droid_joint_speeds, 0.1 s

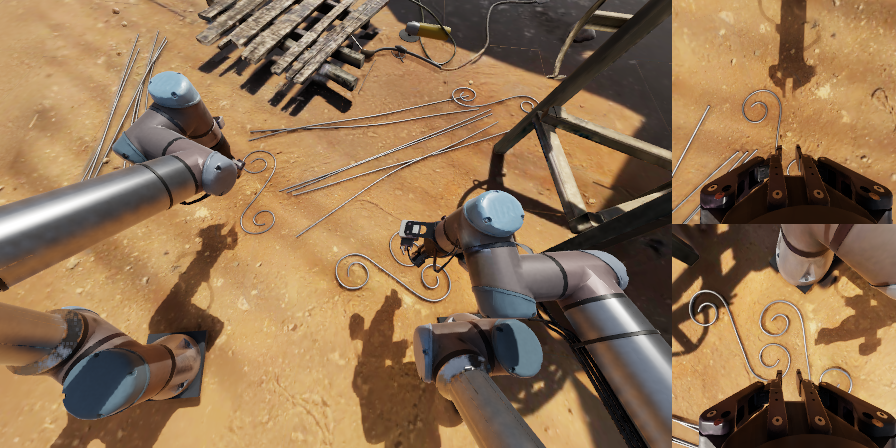R joints 91 -127 142 -109 -89 -38, 241 -277 157, 8 3 -100, -63 78 -3, 24. L joints 59 -79 109 -124 -88 -4, 533 261 153, 8 -1 -100, 45 89 3, 24. Camera 81 -12 788, 38 -6 -92, -7 -100 3

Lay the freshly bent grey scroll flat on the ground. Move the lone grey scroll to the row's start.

[0.20, 0.56, 0.30, -0.76, 0.01, 0.05, 0.73, -0.03, 0.43, -0.10, -0.22, -0.03, 0.07, 0.73]
